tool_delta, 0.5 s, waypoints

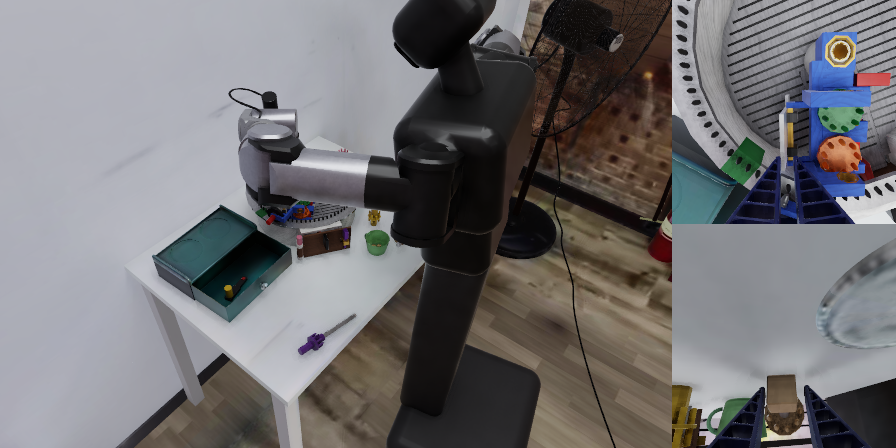R 215 1028 1071, -20 78 -59, 95 0 -33, 34. L -144 904 1039, 2 96 27, 100 0 -6, 13. Camera 1044, 0 70 72, 100 -1 0

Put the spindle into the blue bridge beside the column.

R502498499500501500466 L500500500500500500499
